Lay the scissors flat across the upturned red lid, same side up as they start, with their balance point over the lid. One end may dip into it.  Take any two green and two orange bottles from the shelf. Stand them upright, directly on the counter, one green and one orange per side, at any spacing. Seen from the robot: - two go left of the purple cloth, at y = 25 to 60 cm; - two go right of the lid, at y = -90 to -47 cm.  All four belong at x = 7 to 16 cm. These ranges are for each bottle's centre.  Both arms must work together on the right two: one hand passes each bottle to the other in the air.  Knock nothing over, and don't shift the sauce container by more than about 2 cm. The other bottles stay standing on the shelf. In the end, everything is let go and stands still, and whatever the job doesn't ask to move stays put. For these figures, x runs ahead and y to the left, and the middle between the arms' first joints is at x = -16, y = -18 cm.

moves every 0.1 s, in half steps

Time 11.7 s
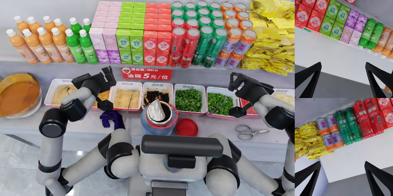C561 R586630347501540592407467516089e614671252 L455627353504538593407536489089e420672262

R513516498496502498460 L491500511499502503460
R523534499489504495460 L487500521499504503460
R549562498481510493460 L475498534499506506469
R568582497476516492468e486526493 L469498540498508508489
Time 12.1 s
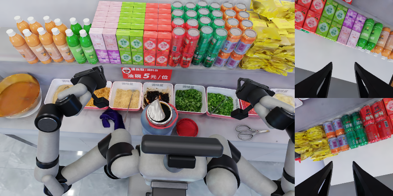C561 R593637346507547588407472523034e613673250 L450629357505540592406534490044e419671264

R586604492469520490484e483530490 L458496552499510510500e480480542
R593608491468520488495 L454496560499512513500e481476547
R592616486465520487500 L447494567500514514500
R594624482463522489500 L444490571500514514500
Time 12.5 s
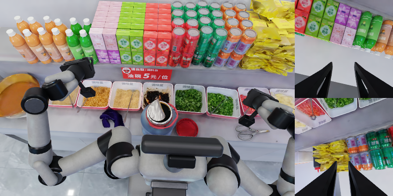C561 R611659345524564573410486541023e610677247 L438630370508542590404526497044e415666272

R588624477464522490500 L440494576498514516500
R588624472464524493500 L440490576498514516500
R584624467465532509500 L446490577498514516500
R580626465469542526500 L451490581500514517500
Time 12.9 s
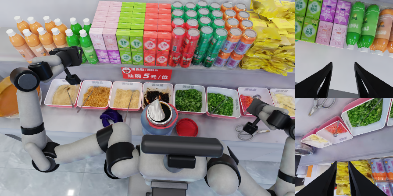C561 R628683340534579550420497560023e608678243 L424633386512546588402517505044e412658282

R579626459471548532500 L465496584500514517500
R575626454471548532500 L474498587500514517500
R570626453471548532500e498516504 L489500584501514516500
R564628455471546532500e502518513 L497504577501512516500
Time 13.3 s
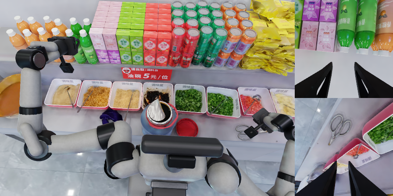C561 R642709331526594521446496584023e608680242 L418636402515549586401508513044e410646290

R550616464476540528500 L509504564499510513500
R543606471477538527500 L510506554498508511500
R523602484477518535500 L512502540501508509500
R518594490480504542500 L510502529502506506500
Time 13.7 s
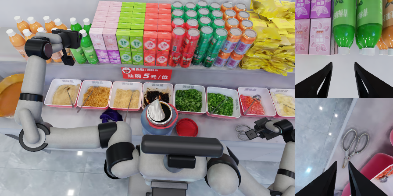C561 R650732324505600501466501594023e612680247 L419637412516550585402502518044e411637294

R509580499486498541500 L507502514
R503574505487498538500 L506498506
R499550510492496527500 L507494503
R507526510496498515500 L507494503
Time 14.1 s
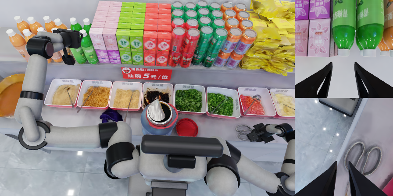C561 R650748323481598492466501594023e619675259 L419638413516551585402502518044e411635295

R503502515502498506500 L507494503
R500498507 L507494503
R498498504 L507494503
L506496501
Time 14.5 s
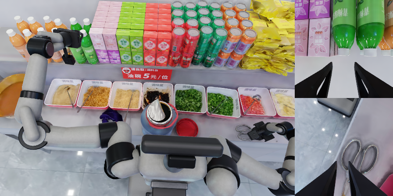C561 R651747325480598492465500594023e620673262 L419638413516551585402501518044e411635295

L503498501
hold
hold
R505512497 L504504509
R514522495 L503510519
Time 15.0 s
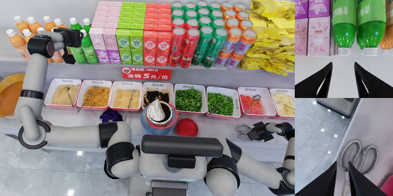C561 R651749324478597493465499594023e621673263 L420638414516550585402500518044e411634295

R519526497 L502518525
R521520505 L503520527
R514514507 L506520527
R512510507 L508518526
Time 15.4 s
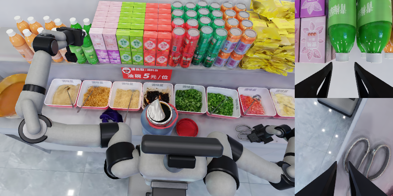C561 R653754324479597492465500594023e622672267 L420641420516550585402500518044e413630298

R504512507 L507516524
R502516503 L506514523
R500518500 L505514521
R501514502 L507512517
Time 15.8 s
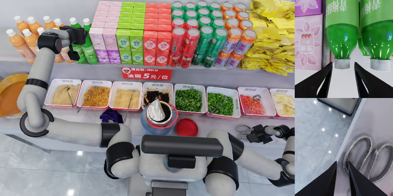C561 R654757324479597492465500594023e622672270 L421643424516550585402500518044e414627301

R501506504 L504508509
R501502504 L502504503
hold
hold
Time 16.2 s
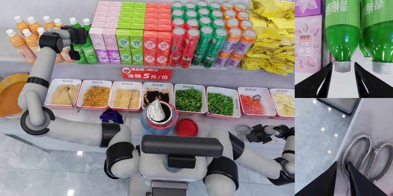C561 R654758324479598493465500594023e622672271 L421644425516550585402500518044e415626302

hold
hold
hold
hold
hold
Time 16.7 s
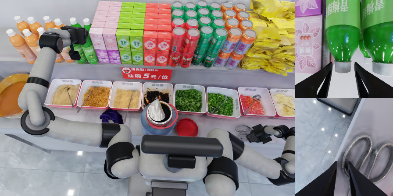C561 R654758324479598492465500594023e622673271 L421644425516550585402500518044e415626302

R500500500500500500477 L500500500500500500460
R500500500500500500477 L500500500500500500460
R500500500500500500489 L500500500500500500470
R499500498500500500494 L500500500500500500472
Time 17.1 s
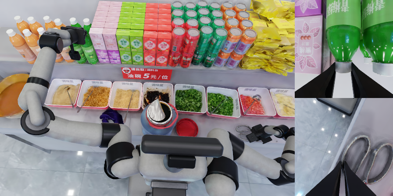C561 R654758324479598493465500594006e622672270 L421644425516550585402500519028e415626302

R499500498500500500494 L500500500500500500472
R500500500500500500494 L500500500500500500473
R500486500 L498480497
R498472501 L498462494
R491464501 L496440476500496500490
R483460504 L499418460503494501490
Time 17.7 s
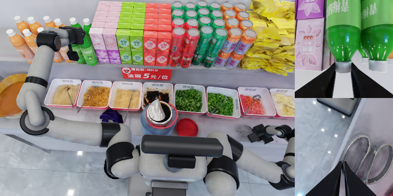C561 R653753324479597493465499594006e621672266 L420643421515555582401501517028e414628300

R468462502497496499494 L495416421508486502490
R456468499497494499494 L491428390513480501490
R430486496498492501494 L461458374512476499490
R416496497498492501494 L433484376508472497490
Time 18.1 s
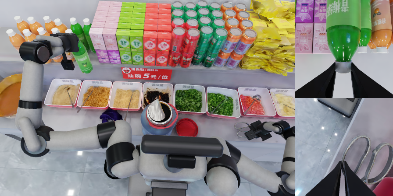C561 R644747325481598492460500592006e619674258 L416635400503554584400499503028e410644290

R400502495497490502494 L400504398506470498490
R398500499498490501494 L388516419506472498490
R396498503499490503494 L375532430504472499490
R399498503501490502494 L373526426504472499490
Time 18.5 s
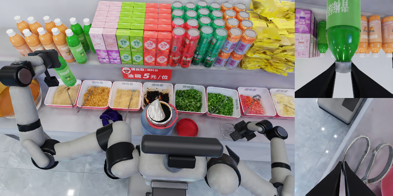C561 R624747325480597490454500589006e615678250 L395641383487553584401500485028e412659283

R403496503500490500494 L370524426504472499490
R402496501499490498494 L374528428503472501490e507524449
R401498499499488498494 L377530429504472502490e509518448
R399498501500486500494 L378534430503472505490
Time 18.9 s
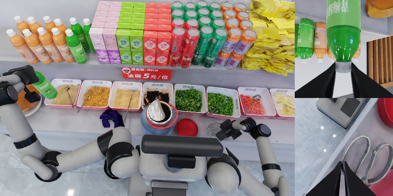C561 R605746326482598489447500585006e612680246 L369650368472553580406501466028e414665274

R401498499498486501494 L390552437502470503490
R405496502500486500494 L397560440504468502490
R416496504500486500494 L415588449504466502490
R423496504500486500494 L428610457502466503490
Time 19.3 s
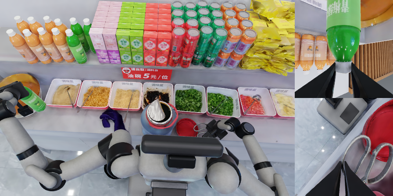C561 R587747326482597486440500580006e613680247 L351667358455553572415501447028e417672267

R441496506501490497494 L460624474502470503490
R448492509502490499494 L479626483504470502490
R461494507502494499494 L495610496505480504490
R470494506502494499494 L498598501507490503490
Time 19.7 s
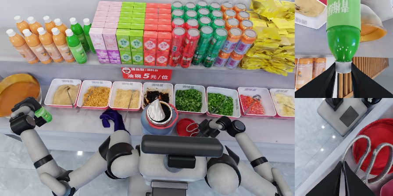C561 R578747326483597485435501576006e615679251 L347696355445554563425501434028e424683260

R483494504 L496568501506496506490
R492494503 L494548499503498505490
R495494503 L495518503504500507490
R497496502 L496504508504500507490e509516510
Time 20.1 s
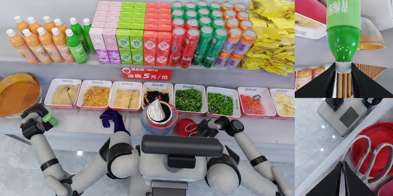C561 R577747326483597484434501576006e616678251 L348709354444554562426500433028e426686257

R497496502 L492498506504500507490e511518512
R495494503 L496498508505500504490
R497496502 L499508506
R497496502 L499510506
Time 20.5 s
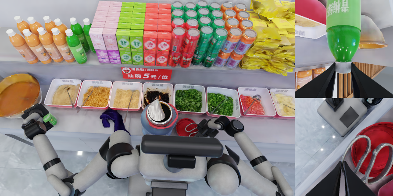C561 R577747326483597484434501576006e616678251 L347710355443551564426500433028e427688258

R497496502 L498510501
R497496502 L499508498
R497494502 L501508497e507510507
R497496502 L501510497e506510506
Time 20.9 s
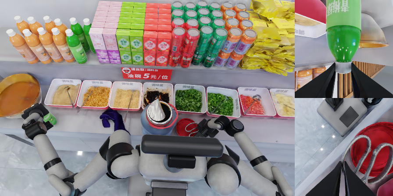C561 R577747326483597485434501575006e616678251 L347710355442550564425500433028e428689259

L500506500
L502506499
L502506499
L502506499
L502506499
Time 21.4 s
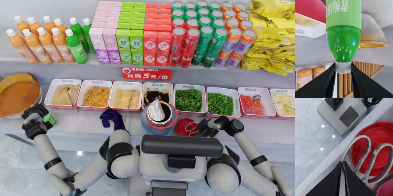C561 R577747327483597485434501575006e616678252 L347710355442550564426500433028e428689259

L502506499
L502506499
L502506499
L502506499
L502506499499498498529
L502506499499498498529
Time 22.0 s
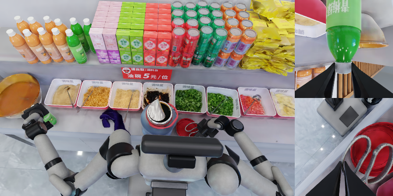C561 R577747327483597485434501575006e616678252 L347711355443551564426500433039e428689259

L502504499500500500526
L494488499502500503507
L496488501
L496488501
L496486501
R492500503500496500494 L503474491
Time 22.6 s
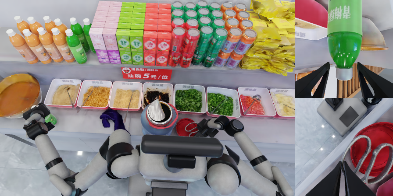C561 R576747327483597485434501575006e616678252 L348712355443552564426501433055e429690259

R483502504500492500494 L514464481
R479500505502488499494 L528438469
R481500508502488499494 L540428463
R476502507502484499494 L543398485501504502500
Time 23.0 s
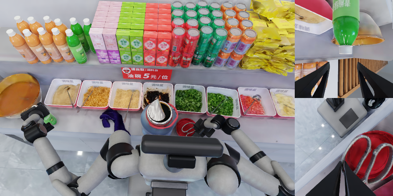C561 R572747327484597483429500570006e619675257 L354700350443551564425500434055e431691256

R472502509502482499494 L547380512501508502500e491494530
R473500511502482499494 L547364531501510502500e476486550
R480500513502484496494e517472554 L548348542505512504500
R488500515502486496494 L553356546503512505500
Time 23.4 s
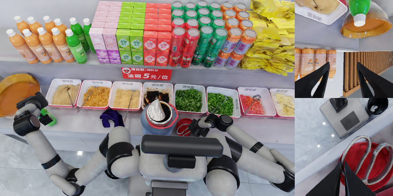C561 R565749327486597481421501561006e623670267 L363678354449554567421501439055e428688265

R490498514503490498494 L562362552503512505500
R497502514503494498494 L573368562506512506500e470462588
R497506507e498502511 L576376567508512504500e469452579
R499510503e501498512 L585400568503512505500
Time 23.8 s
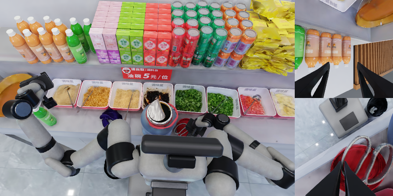C561 R562749328486597481418500558006e622672269 L379657367454552572416501446055e422681280

R504508507 L585410573503510505500
R507510507 L592418576502510503500
R505512504 L596428575501510504500e459412504
R506512501 L596434578501512504500e464408515
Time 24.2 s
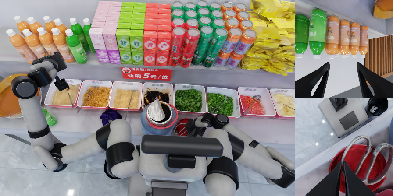C561 R563750329487597482418500558006e622672270 L397642382459551576412502452055e414667284

R507512503e501494509 L598438584499512506500
R506508501e505488514 L577454600498514504500
R507504503 L556454612503514505500
R510502508 L513474602505510504500
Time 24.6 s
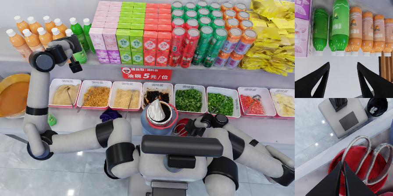C561 R562751328486597481418500557006e622671271 L411638403468553578408501461055e410649291

R508502504 L492490585503508505500
R507504503 L485494556503504505500
R507504500 L490492536503502505500
R508504502e505488511 L498484518
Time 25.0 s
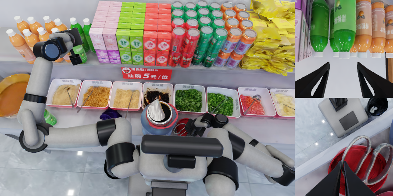C561 R562751328486597482418499557006e622671271 L409640413470552580407501464055e410638294

R506504501e504488509 L496488508
R509502503 L499488503
R511504505 L499486503
R507504503 L499488503
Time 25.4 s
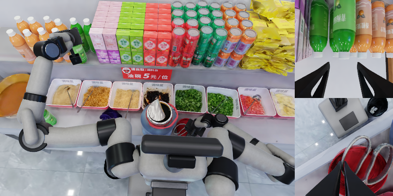C561 R562751328487597481418500557006e623670272 L408640413470552580407501464055e410638294

R507504503 L499488503
R507504503 L499488503
R507504503 L498488501
R507502503 L498488501
R508502502 L500490500
R508504502 L501492502
R506504501 L501492502
R506504501 L500490500
R506504501 L500490500
R506504501 L500492500
R506504501 L500492500
R506504501 L500492500
R506504501 L500494500
R508504502 L500494500
R508502502
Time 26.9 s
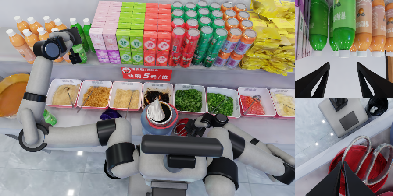C561 R562751328487597482418500557006e623669272 L408639413469552580407500464055e410637294

R506504501
R506504501
R506504501
R506504501
R506502501
R508504502500498500516 L495508513
R506504501500500500516 L491514526
R506486501499500498514 L487524535
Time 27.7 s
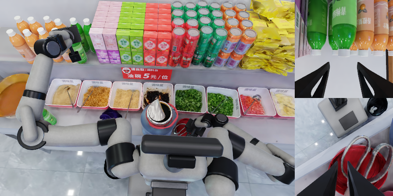C561 R563751329487597482418499558020e623667273 L407639417469550581407501464055e411634295

R506466501 L487524535
R514446507e525394548 L486524533
R525436512e521360560 L488526532
R552430527503500493500 L492524527
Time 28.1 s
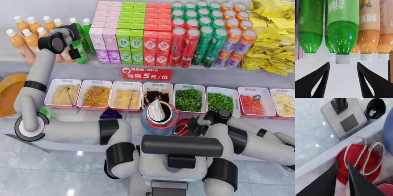C561 R564741329486597480418500557021e626651280 L404642423468549581407500464055e413626298

R562428545506500494500 L493522522
R548452525 L498518511
R533472514 L499516503
R521490505 L502512499
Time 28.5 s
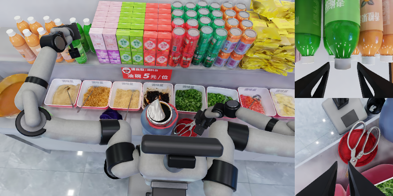C561 R571732334487598482418500557021e626637284 L403643425468549581407499464055e414623300

R510498501 L502512499
R507500500 L502512499
R504502499 L502512499
R506502501 L502510499
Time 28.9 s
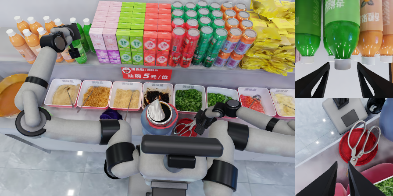C561 R572731334488598482418500557021e626636284 L403643425468550581407499464055e414623300

R504502499 L500508500
R506502498 L501506502
R506502498 L503506501
R504502499 L500504500
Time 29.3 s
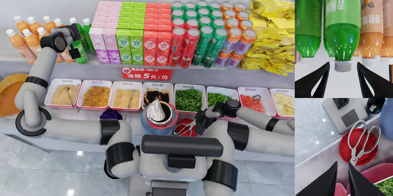C561 R572731334488598482418500557021e626636284 L403644425468550581407500464055e414623300

R504502499
R504502499
R504502499
R504502499
R504502499
R504502499
hold
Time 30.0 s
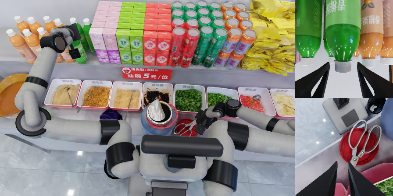C561 R572732334488598482418500557021e626636284 L403644425469550581407500464055e414623300

hold
hold
L500502500500500500460
L500502500500500500460
L502500499500500500460
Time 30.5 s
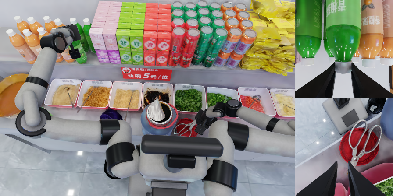C561 R572732334488598482418500557021e626636284 L403644425469550581407500464028e414623300

L500500500500500500472
L500500500500500500473
L500500500500500500473
R511486505506496501540 L502480496
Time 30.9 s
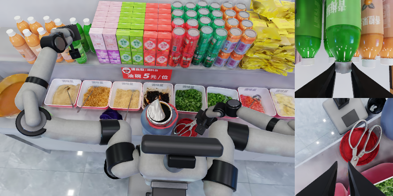C561 R572731334487598482418499557027e626634284 L403644425469550580407500464028e414623300

R519472511511492502540 L504462495
R539448522520484501540 L514440481500504500490
R548432525524478500536 L520420469504508502490
R557410534532470498525 L542416438508520502490
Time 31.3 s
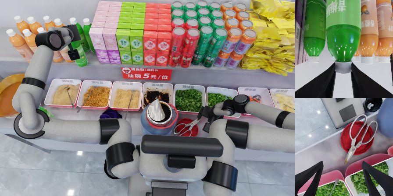C561 R579721338485599494412489546083e622617283 L407641420474556579405499469028e413626298

R554398541538466499511 L561426411513530501490
R538388542543464500500 L574442395512536499490
R522386540544462501500e456422443 L573458393509538496490
R493384536543460503500e465444437 L593456413509538499490
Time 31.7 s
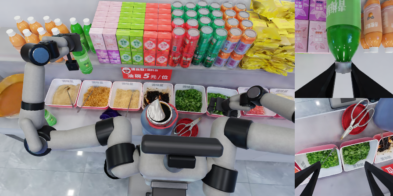C561 R586700346483597519404479518088e614599275 L421633400495554584400500494028e410645292

R468382538544460504500 L617452433508540497490
R442384536544462504500 L633454451506542501490
R429390531543462503500 L632444459508540502490
R405390535544460504500 L636444466510538501490
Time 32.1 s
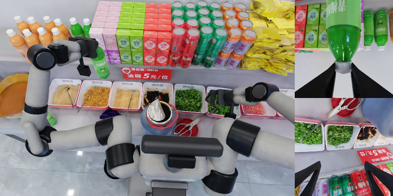C561 R577679352473588539404476488088e612598263 L447629390520554582403502523028e411645292

R400390534544460504500 L643450469508540502490e500444500
R395394530542460505500 L643462476506540501490e503432501
R394398528541462504500 L642472482506540501490
R391406532543462503500 L642480486506538501490
